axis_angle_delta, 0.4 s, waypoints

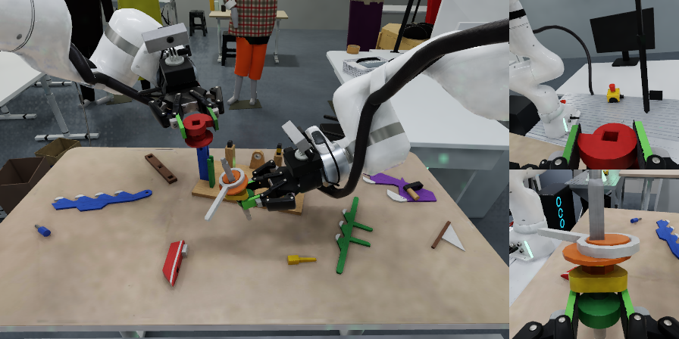R 368 9 147, -25 94 -24, 96 26 2, 40. L 359 88 318, -92 -37 -12, -36 93 -10, 52. Camera -75 5 557, 79 -3 -61, -2 -100 2

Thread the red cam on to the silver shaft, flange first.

right position: 0.0 0.0 0.0; rotation: 0.91 0.40 -0.14 0.6; gripper: 0.0
left position: -2.8 -3.2 0.0; rotation: -0.90 0.41 0.13 9.9; gripper: 1.2
